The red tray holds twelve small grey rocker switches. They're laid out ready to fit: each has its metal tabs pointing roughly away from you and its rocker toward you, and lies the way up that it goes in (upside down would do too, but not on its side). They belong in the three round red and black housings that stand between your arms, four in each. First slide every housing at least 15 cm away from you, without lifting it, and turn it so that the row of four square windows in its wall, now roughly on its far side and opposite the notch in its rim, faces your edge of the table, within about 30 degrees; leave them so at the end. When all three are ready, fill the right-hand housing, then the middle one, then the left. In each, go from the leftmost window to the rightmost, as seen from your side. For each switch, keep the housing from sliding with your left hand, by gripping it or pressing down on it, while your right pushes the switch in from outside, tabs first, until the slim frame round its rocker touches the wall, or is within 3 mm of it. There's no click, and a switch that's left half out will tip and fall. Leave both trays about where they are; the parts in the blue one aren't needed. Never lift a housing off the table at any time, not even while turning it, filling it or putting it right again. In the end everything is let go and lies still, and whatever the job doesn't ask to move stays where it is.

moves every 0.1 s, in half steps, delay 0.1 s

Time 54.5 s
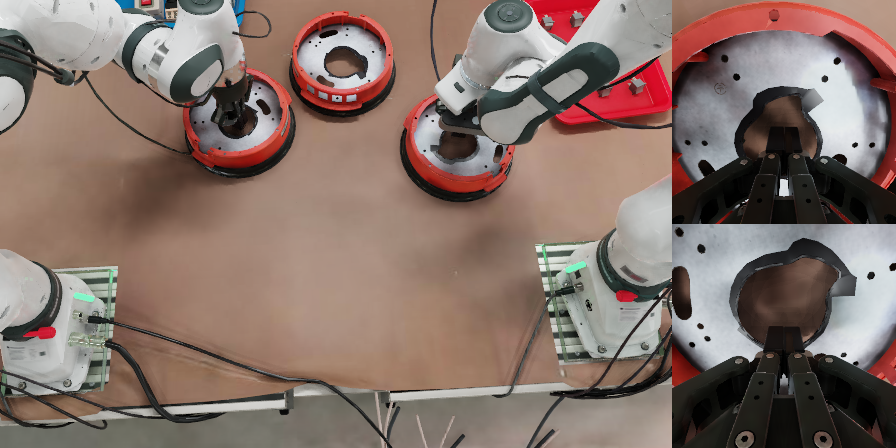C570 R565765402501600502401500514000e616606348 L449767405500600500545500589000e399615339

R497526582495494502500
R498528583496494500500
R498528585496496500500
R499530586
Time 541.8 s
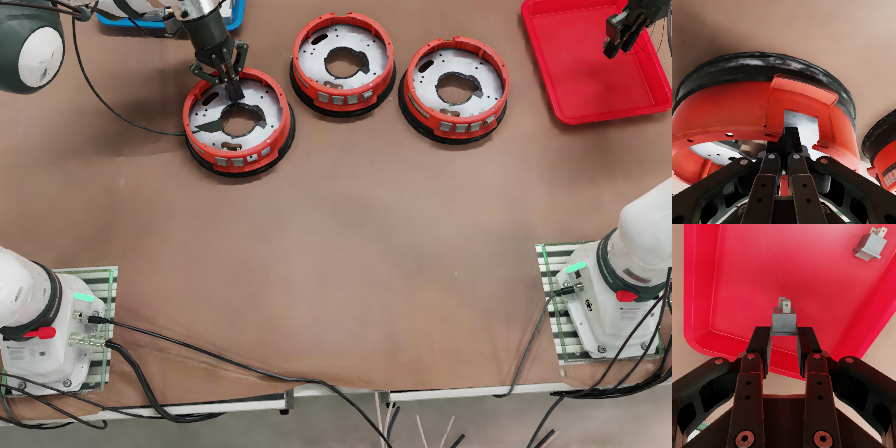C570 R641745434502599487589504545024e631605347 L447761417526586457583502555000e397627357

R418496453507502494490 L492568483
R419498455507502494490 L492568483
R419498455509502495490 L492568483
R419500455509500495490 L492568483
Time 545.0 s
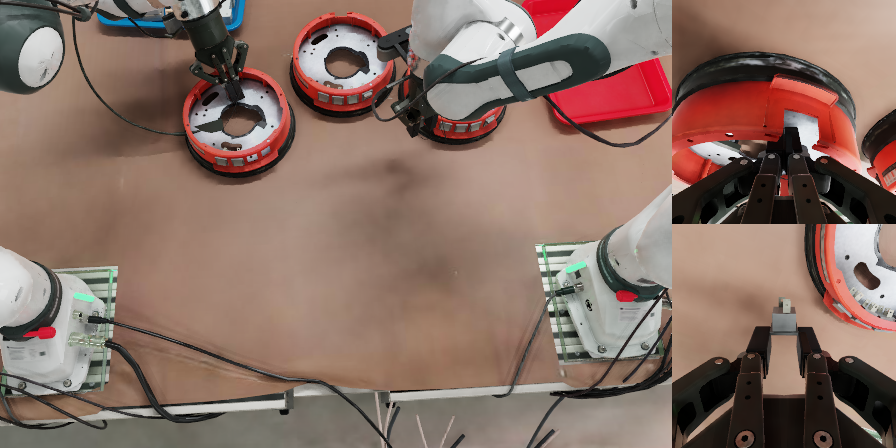C570 R536741386502600496589500545024e615603334 L447761417526586457583502555000e397627357

R394518466502506501490 L492568483
R395518464502506501490 L492568483
R396518467 L492568483
R398518468 L492568483
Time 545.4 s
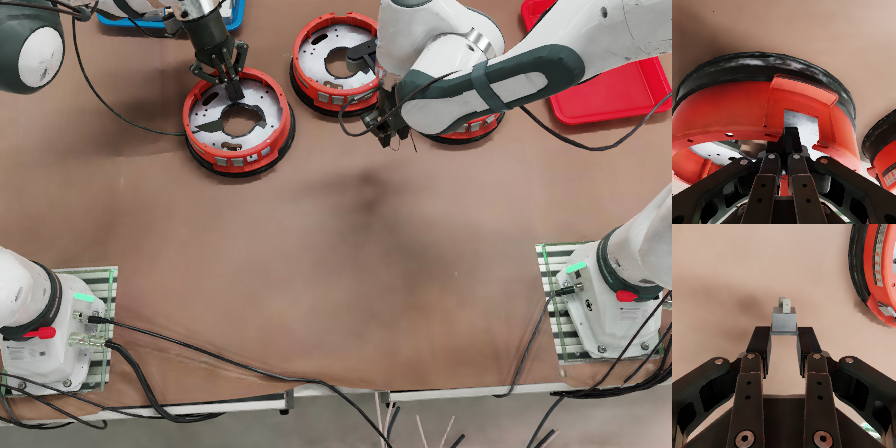C570 R522741380501600496590501544024e609605337 L447761417526586457583502555000e397627357

R400520468 L492568483
R404520470 L492568483
R404520473504504495490 L492568483
R404518475506504496490 L492568483
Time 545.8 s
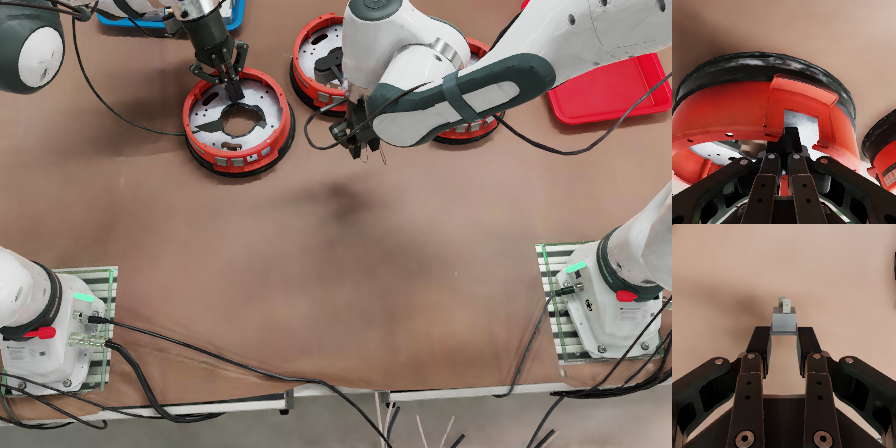C570 R508741374499600495590503543024e602608339 L447761417526586457583502555000e397627357

R405518477506504496490 L492568483
R401518480506502496490 L492568483
R399518484506502496490 L492568483
R400520486507502494490 L492568483
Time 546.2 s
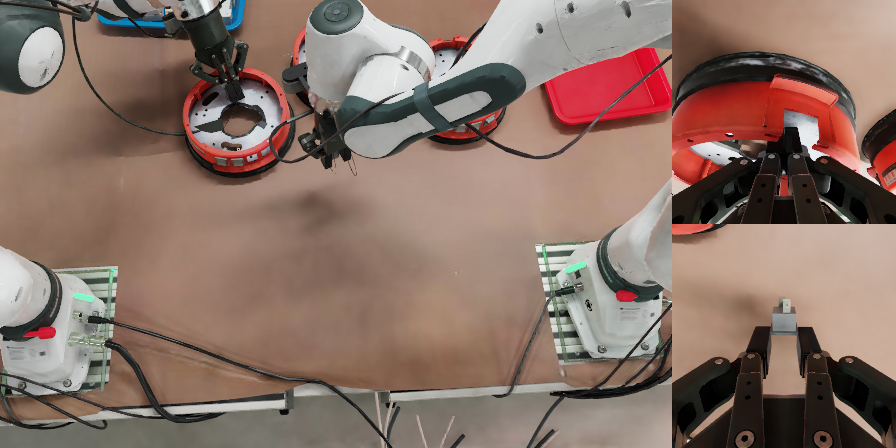C570 R495740370499600495590503543024e595612341 L447761417526586457583502555000e397627357

R400520488507504494490 L492568483
R397522489509504495490 L492568483
R396522491508504497490 L492568483
R395522493508504497490 L492568483
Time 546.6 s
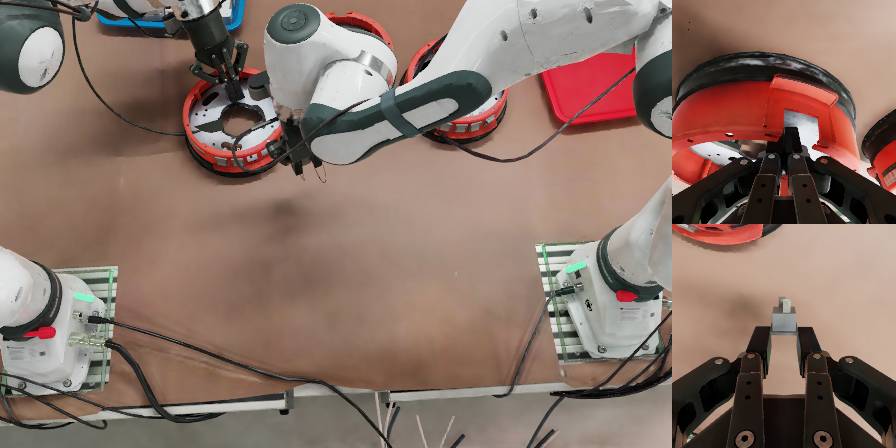C570 R483740367499600496590503543024e587616343 L447761417526586457583502555000e397627357

R397524494509504495490 L492568483
R408550499509504495490 L492568483
R420578502509504495490 L492568483
R433596506509504495490 L492568483
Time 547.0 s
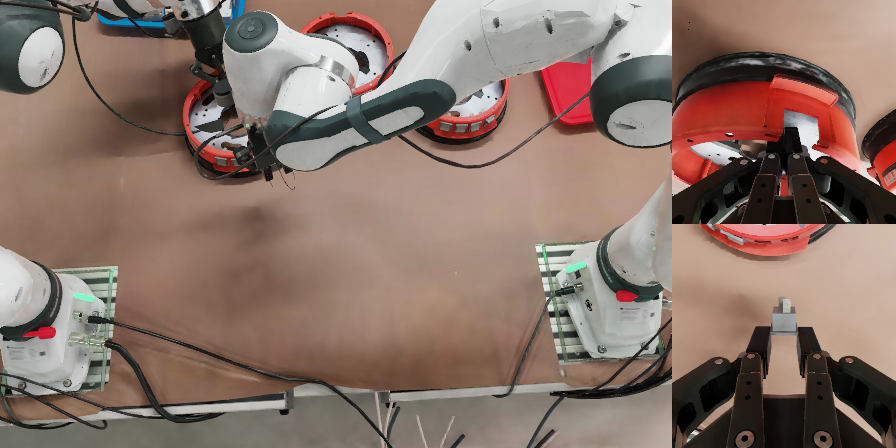C570 R470741364498600496590503543024e579623344 L447761417526586457583502555000e397627357

R451590510509502495490 L492568483
R461582522510502498490 L492568483
R469570528510502498490 L492568483
R476562533511504501490 L492568483
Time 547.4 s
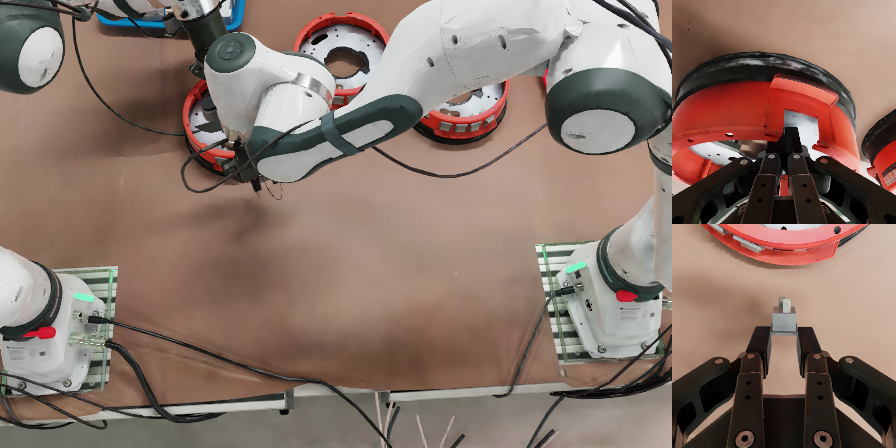C570 R466752364501600495590502543024e572630346 L447761417526586457583502555000e397627357

R479554530511502501490 L492568483
R479542530511502501490 L492568483
R480532528511500501490 L492568483
R480524524511500501490 L492568483
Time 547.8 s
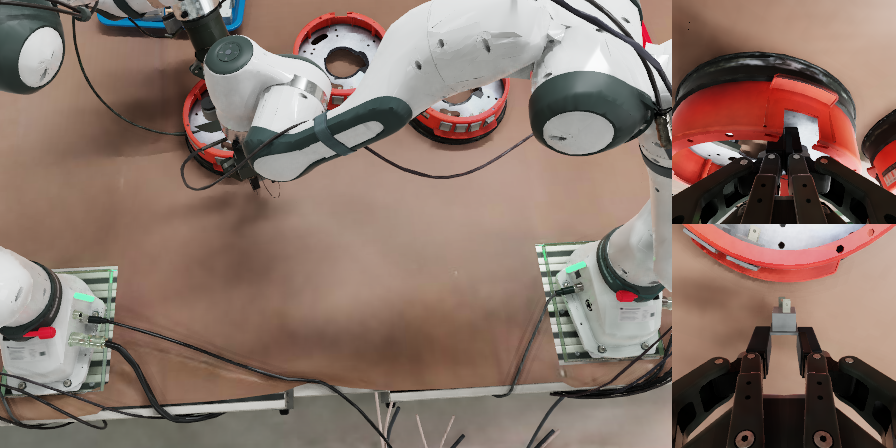C570 R465755367500600495591502542024e570633348 L447761417526586457583502555000e397627357

R483522523511500501490 L492568483
R485524522509500500490 L492568483
R488526521510498498490 L492568483
R488526521510498498490 L492568483
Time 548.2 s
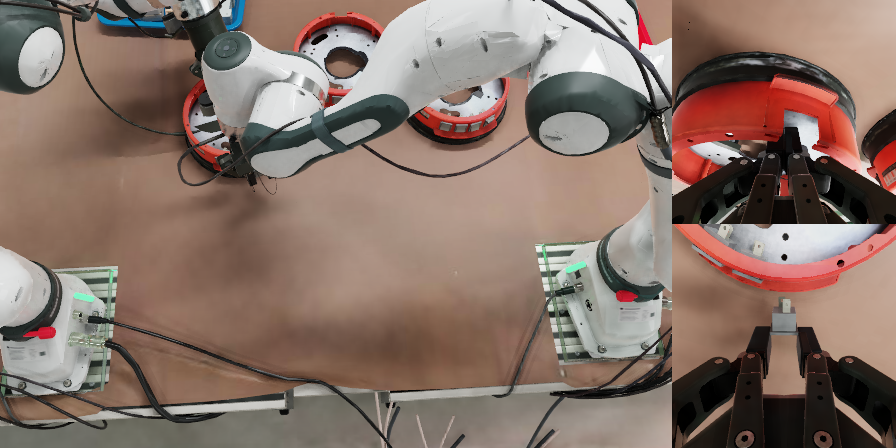C570 R463755369499600496591502541024e570634348 L447761417526586457583502555000e397627357

R491526520508498497490 L492568483
R491526520508498497490 L492568483
R492526521508498497490 L492568483
R494526522508498497490 L492568483
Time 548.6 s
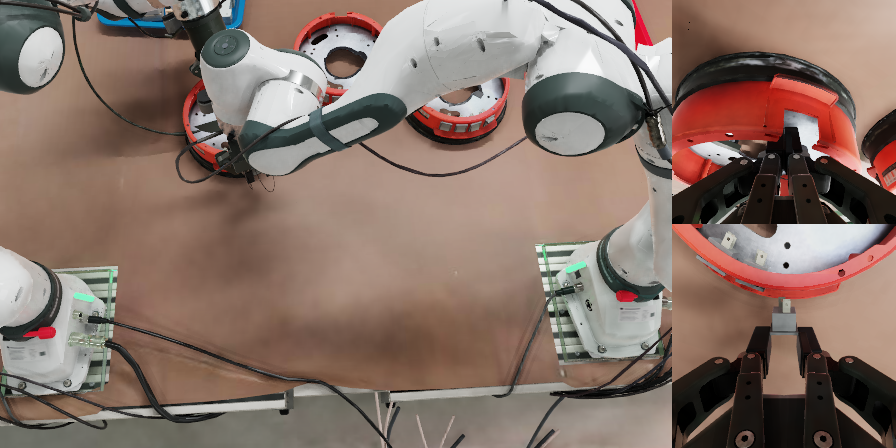C570 R462755370499600496591503541024e569635348 L447761417526586457583502555000e397627357

R496526518508498497490 L492568483
R497526516508498497490 L492568483
R497524512508498497490 L492568483
R497524512508498497490 L492568483
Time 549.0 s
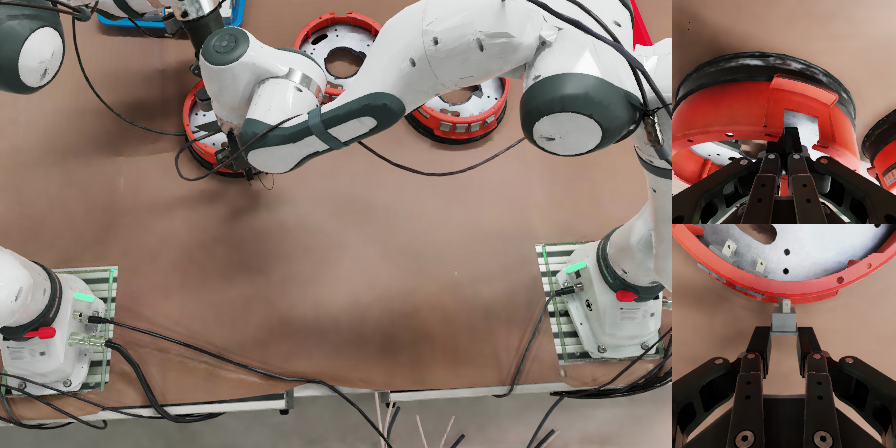C570 R462755371499600497591503541024e569636349 L447761417526586457583502555000e397627357

R497524512508498497490 L492568483
R497524512508498497490 L492568483
R498522510506498496490 L492568483
R497518507 L492568483
R495508506 L492568483
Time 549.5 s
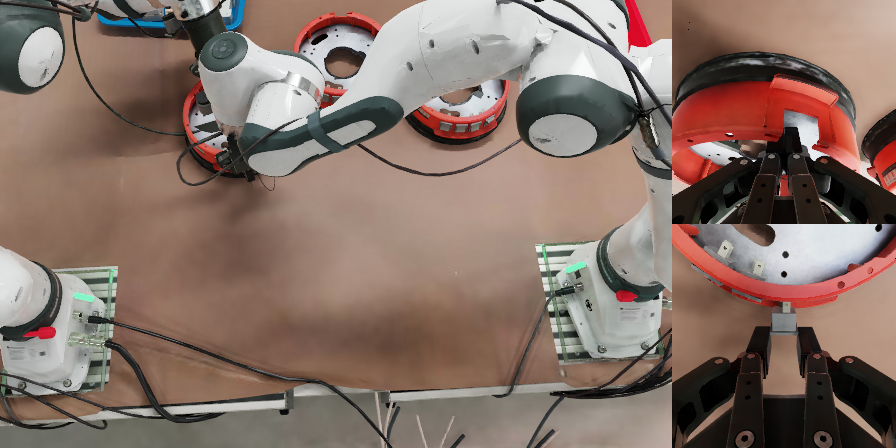C570 R462758372500600499590500543024e568637349 L447761417526586457583502555000e397627357

R496502503 L492568483
R499496497 L492568483
R502496496 L492568483
R504496495 L492568483
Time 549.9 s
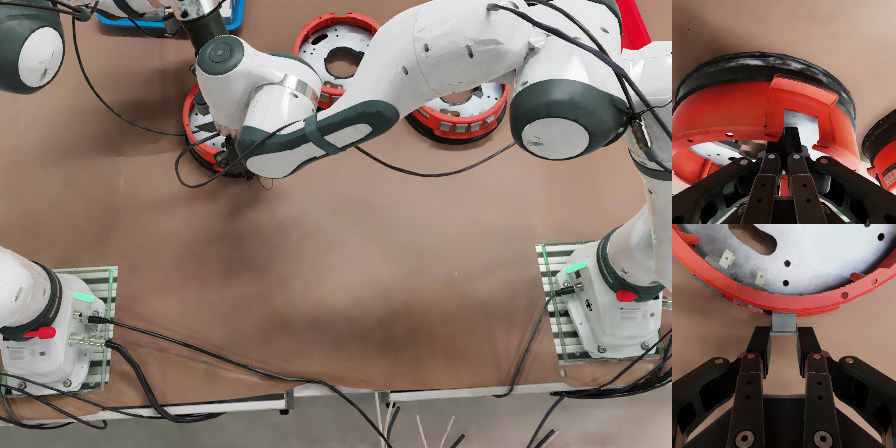C570 R461758373500600500591500542024e567638349 L447761417526586457583502555000e397627357

R505496498 L492568483
R505498498 L492568483
R504496500 L492568483
R504496500 L492568483
R503496499 L492568483
R503496499 L492568483
R503496499 L492568483
R503496499 L492568483
R503496499 L492568483
R503496499 L492568483
R503498499 L492568483
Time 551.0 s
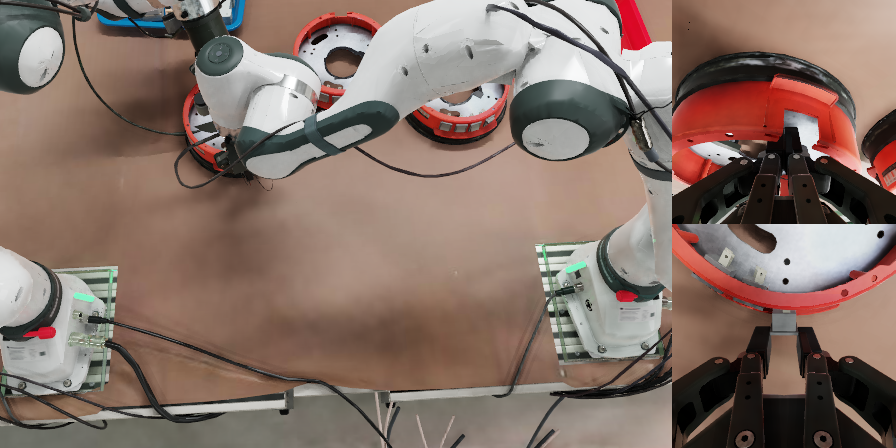C570 R461758373501600500591500542024e567638348 L447761417526586457583502555000e397627357

L492568483
L492568483
R502502501 L492568483
L492568483
R501500503 L492568483
L492568483
R500500504 L492568483
R500500504 L492568483
R498500504 L492568483
R498500504 L492568483
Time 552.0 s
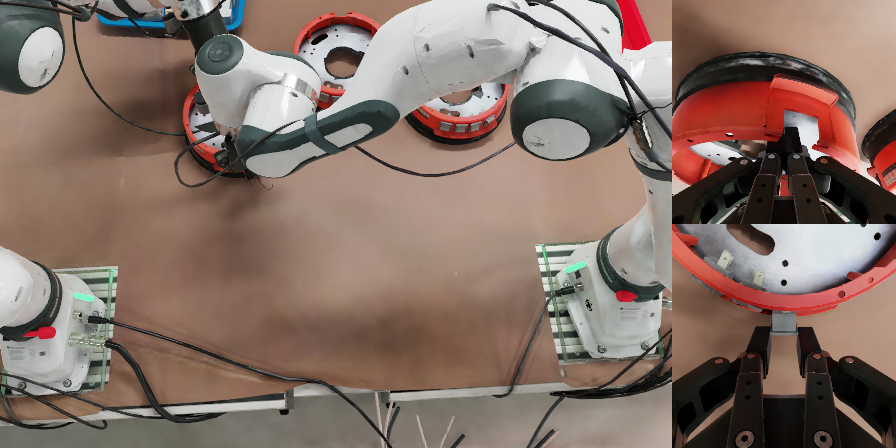C570 R461758373501600500591499541024e567638348 L447761417526586457583502555000e397627357

R497500505 L492568483
R497500505 L492568483
R496500505 L492568483
R495500506 L492568483
R495500506 L492568483
R495500506 L492568483
R493500506 L492568483
R493500506 L492568483
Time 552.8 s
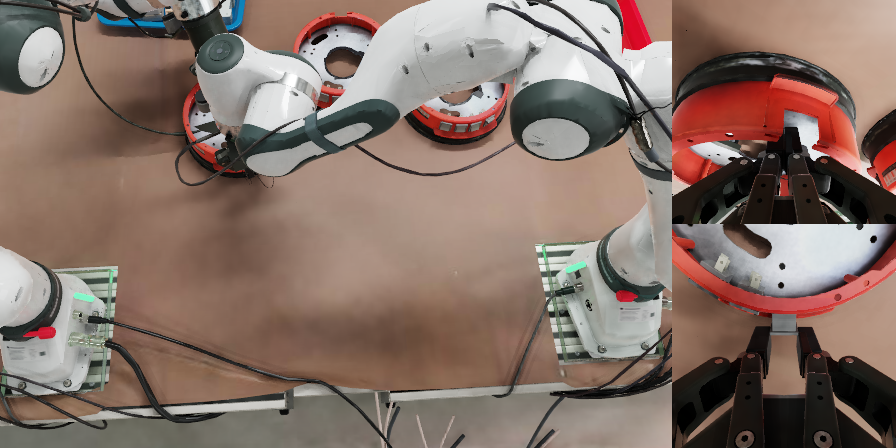C570 R461758374501600500591499541024e567638349 L447761417526586457583502555000e397627357

R493500506 L492568483
R494502504 L492568483
R495504502 L492568483
R495504502 L492568483
R495504502 L492568483
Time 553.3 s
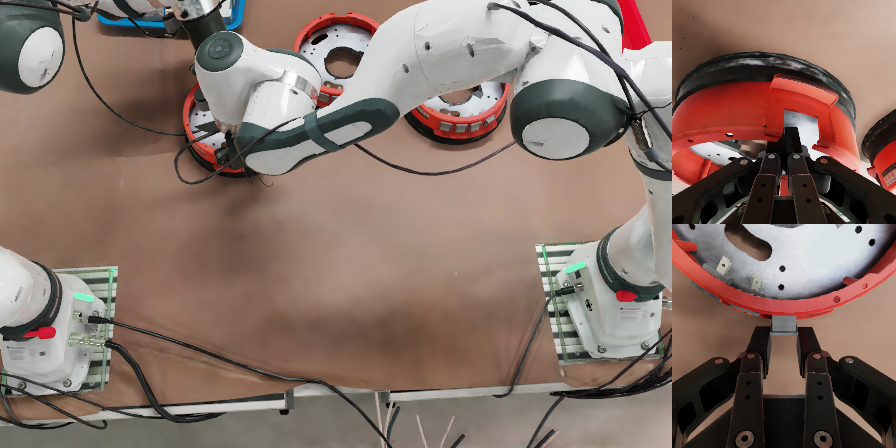C570 R461757374501600500591499542024e567638349 L447761417526586457583502555000e397627357

R495504502 L492568483
R496504500 L491568482
R496504498 L491568482
R498504495 L491568482
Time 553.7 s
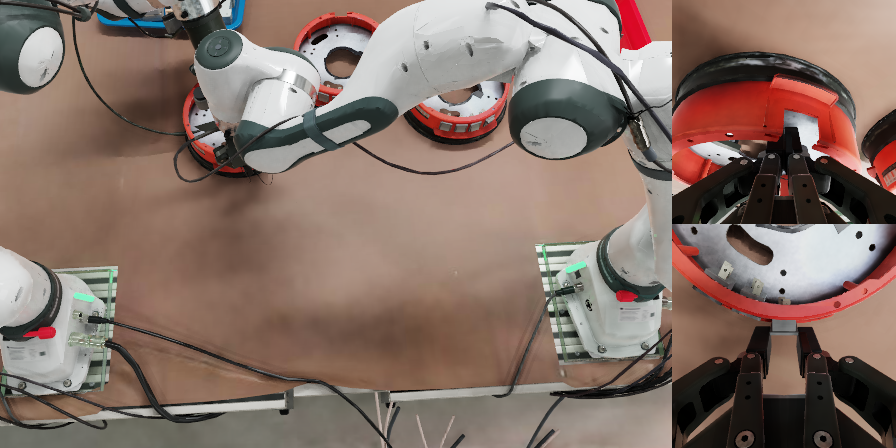C570 R461757375501600500591499542024e567638349 L447761417526586457583502555000e397627357

R499502493 L491568482
R501502494 L491568482
R501500494 L491568482
R500500496 L491568482
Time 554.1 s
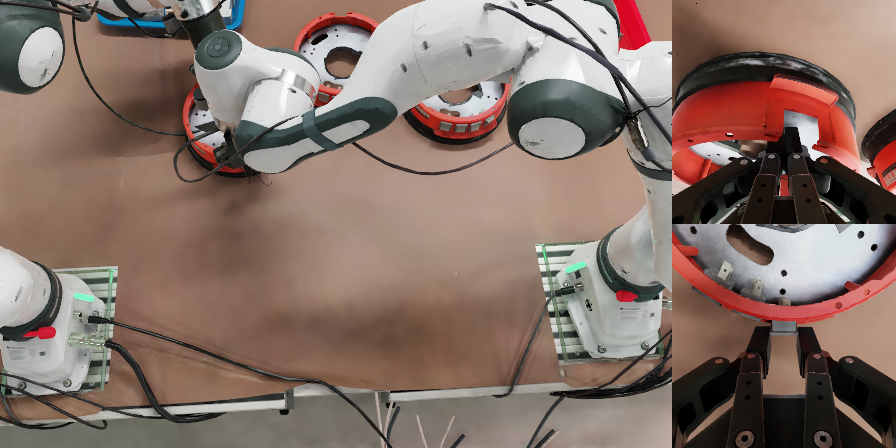C570 R461758375501600500591499542024e566639349 L447761417526586457583502555000e397627357

L491568482
L491568482
R499500502 L491568482
R498500504 L491568482
R497500505 L491568482
R497500507 L491568482
R496500509 L491568482
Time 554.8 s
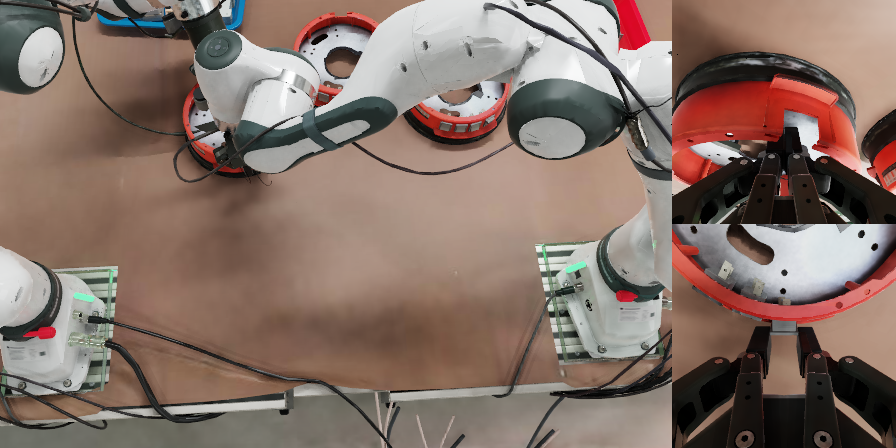C570 R461758375501600500591499542024e566639349 L447761417526586457583502555000e397627357

R493500510 L491568482
R493500510 L491568482
R494500508 L491568482
R494500508 L491568482
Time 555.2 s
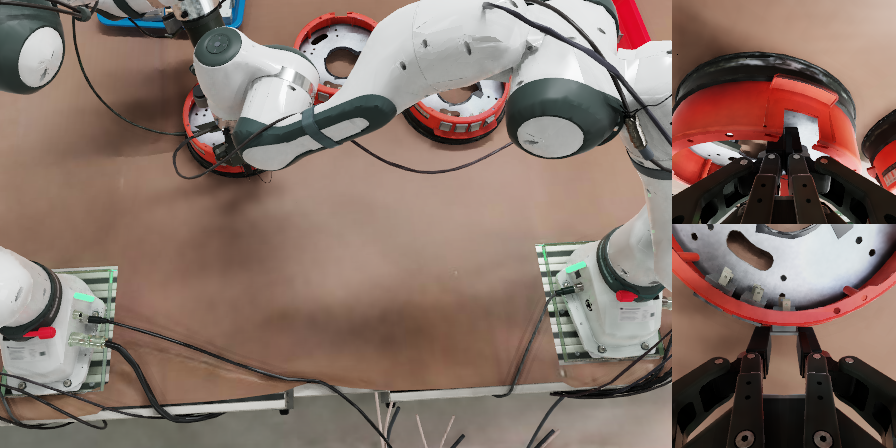C570 R460758376501600500591500542024e566639350 L447761417526586457583502555000e397627357

R494502508 L491568482
R495502506 L491568482
R496502505 L491568482
R496500503 L491568482
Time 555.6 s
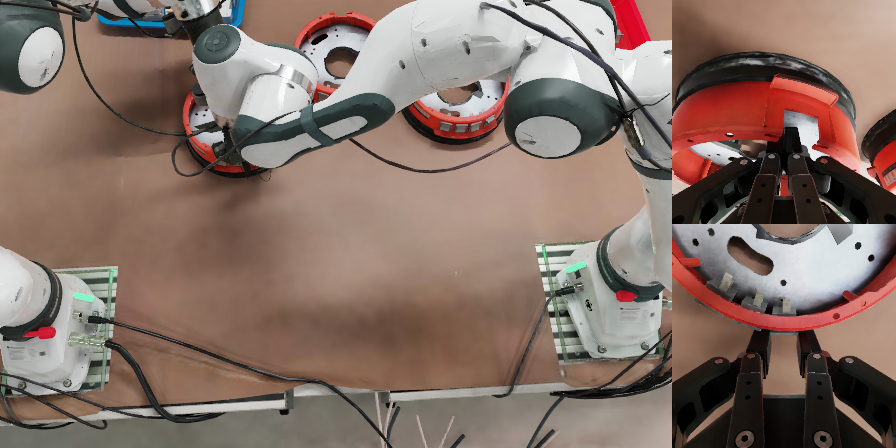C570 R460758377501600500591500542024e566640350 L447761417526586457583502555000e397627357

R496500503 L491568482
R496500503 L491568482
R496500503 L491568482
R496500503 L491568482
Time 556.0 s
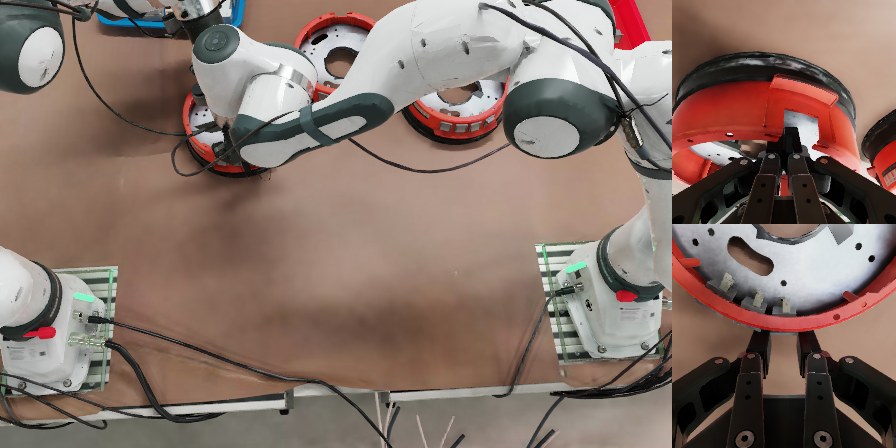C570 R460758377501600500591499542024e566640350 L447761417526586457583502555000e397627357

L491568482
L491568482
R499502502 L491568482
R500504500 L491568482
R500504500 L491568482
R500504500 L491568482
R500504500502500501514 L491568482
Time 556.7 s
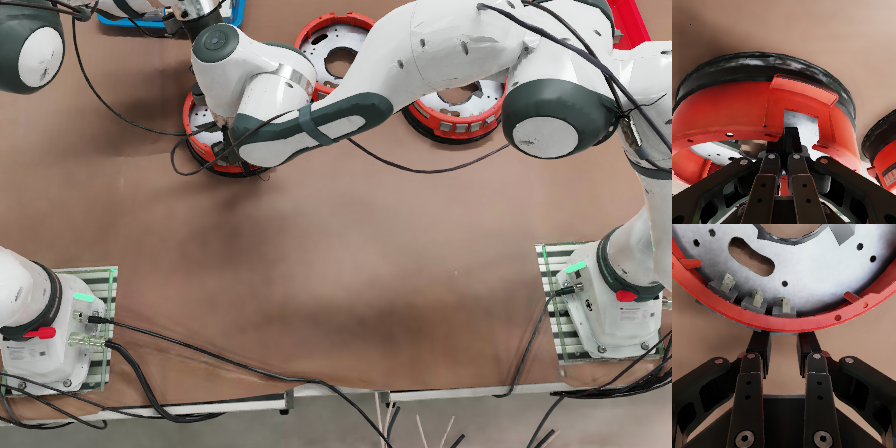C570 R460758377501600499591500542024e566641350 L447761417526586457583502555000e397627357

R500504500502500501507 L491568482
R500504500502500501518 L491568482
R500504500502500501512 L491568482
R499502497502500501509 L491568482
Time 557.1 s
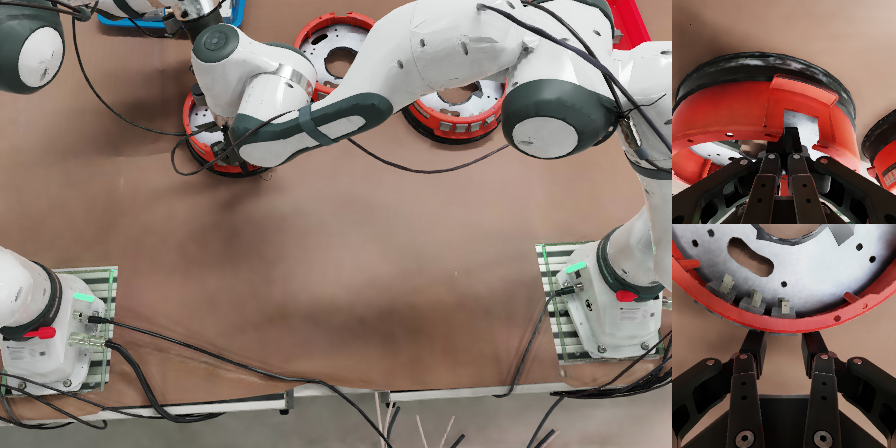C570 R460758377501600500591499542039e566641350 L447761417526586457583502555000e397627357

L491568482
L491568482
L491568482
L491568482
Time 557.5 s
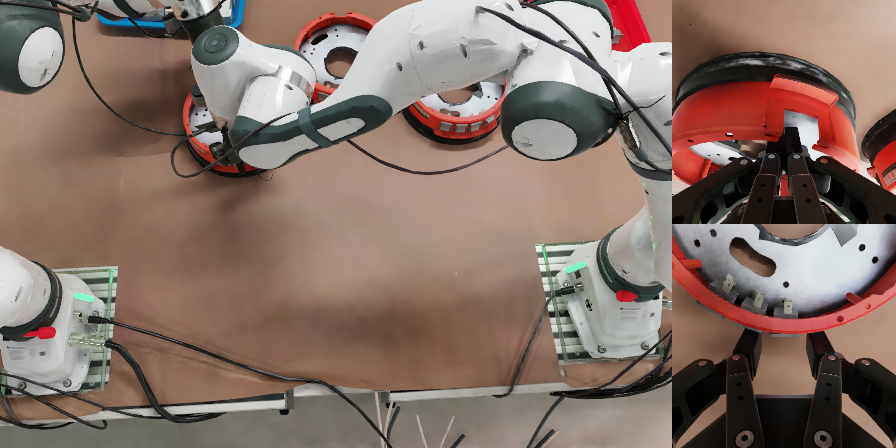C570 R459758377500600500591500542042e565641350 L447761417526586457583502555000e397627357

L491568482
R504500500 L491568482
R504500500 L491568482
R504500500 L491568482
R509498491 L491568482
R511498481500504500500 L491568482
R515496474500510500500 L491568482
R516492466500516500500 L491568482
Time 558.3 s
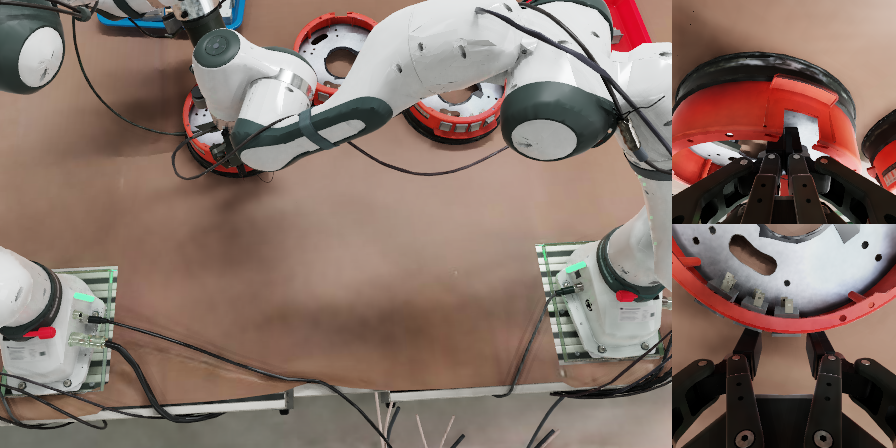C570 R459760376500600500591500541042e565641349 L447761417526586457583502555000e397627357

R516486470500514500500 L491568482
R514482480500510500500 L491568482
R514480489 L491568482
R511482494 L491568482
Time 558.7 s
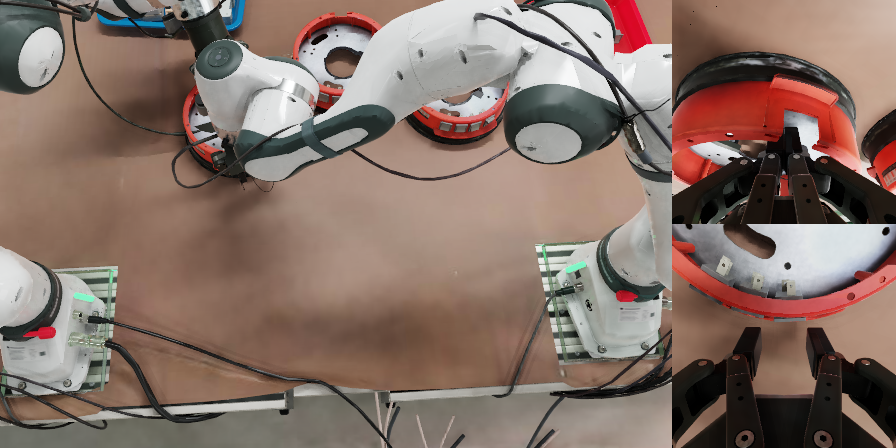C570 R460760373500600500593500536042e566639348 L447761417526586457583502555000e397627357

R511484496 L491568482
R510486493498502499460 L491568482
R508486493498502499460 L491568482
R505490494498500499460 L491568482
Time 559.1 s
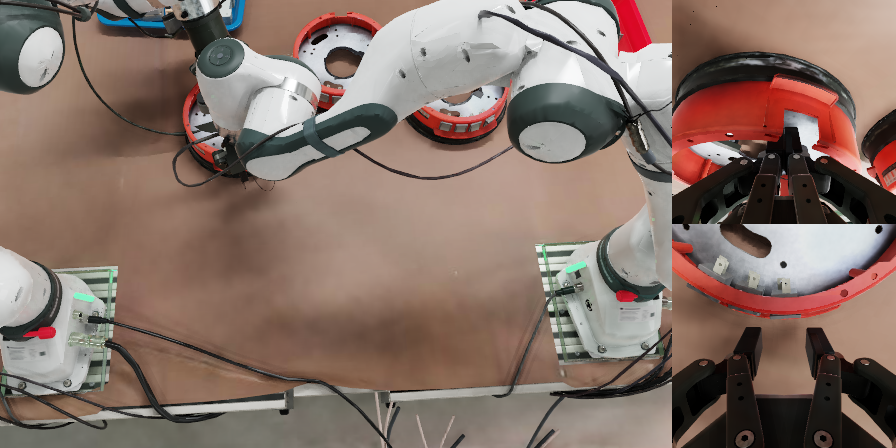C570 R461759373500600500594500535026e566638348 L447761417526586457583502555000e397627357

R504494495498500499475 L491568482
R504498497498500499489 L491568482
L491568482
L491568482
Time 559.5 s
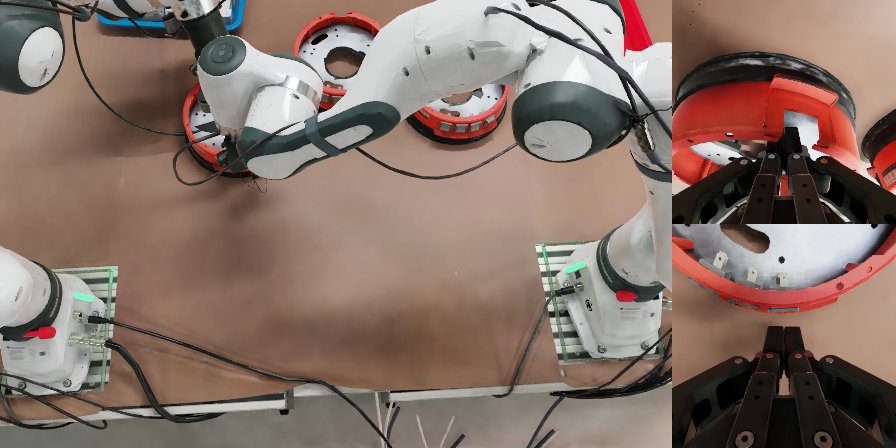C570 R461758372500600500594500535000e567637348 L447761417526586457583502555000e397627357

L491568482
L491568482
L491568482
L491568482
L491568482
R497502507 L491568482
R494502513 L491568482
R491502518 L491568482
R487500523 L491568482
R485500517 L491568482
